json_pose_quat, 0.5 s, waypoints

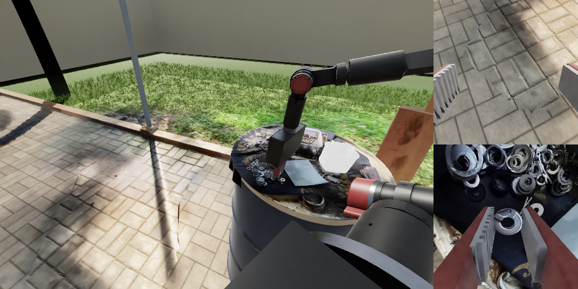R 324 -497 58, 1 -1 -100, 11 -99 1, 19. L 548 406 -423, 74 3 -67, 1 -100 -3, 70. Base. Head -40 33. Camera 91 -31 483, 64 -53 -56, -63 -77 1
{"right": {"position": [0.324, -0.497, 0.058], "rotation": [0.004, 0.999, 0.053, 0.003], "gripper": 0.019}, "left": {"position": [0.548, 0.406, -0.423], "rotation": [0.016, -0.914, 0.004, -0.406], "gripper": 0.070}, "base": [0.000, 0.000, 0.000], "head": [-0.699, 0.577]}

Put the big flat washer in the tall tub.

{"right": {"position": [0.314, -0.657, 0.101], "rotation": [0.025, 1.000, 0.003, 0.010], "gripper": 0.000}, "base": [0.000, 0.000, 0.001], "head": [-0.696, 0.575]}
